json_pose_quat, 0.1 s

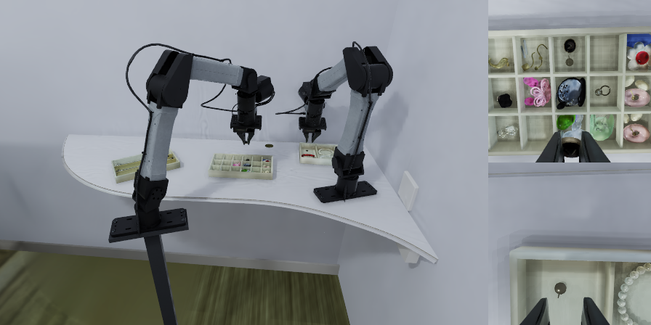R 302 -318 58, 28 -10 -95, -32 -95 1, 20. L 221 -30 122, 25 -7 -96, -33 -95 -1, 12. Camera -669 202 561, 84 -21 -50, -24 -97 0
{"right": {"position": [0.302, -0.318, 0.058], "rotation": [0.028, 0.975, -0.161, 0.148], "gripper": 0.020}, "left": {"position": [0.221, -0.030, 0.122], "rotation": [0.016, 0.977, -0.165, 0.132], "gripper": 0.012}}

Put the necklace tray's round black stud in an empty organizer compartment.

{"left": {"position": [0.237, -0.060, 0.079], "rotation": [-0.001, 0.985, -0.169, 0.024], "gripper": 0.007}}
